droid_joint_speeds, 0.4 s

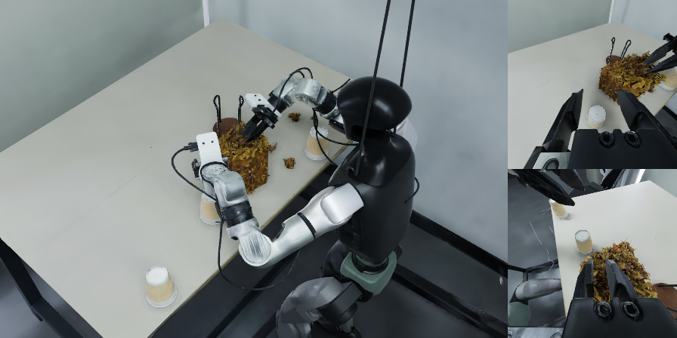R joints -69 -23 16 0 12 73 59, 341 29 183, 25 77 -59, 95 -32 -2, 16. L joints -44 73 1 -11 -70 64 -18, 345 171 210, 71 -50 -49, -57 -82 1, 49. Camera -321 786 1145, 44 -52 -73, -76 -65 0

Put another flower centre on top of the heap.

[0.12, 0.04, 0.02, -0.06, -0.01, -0.05, -0.07, 0.86, 0.00, 0.00, 0.00, 0.00, 0.00, 0.00, 0.00, 0.39]
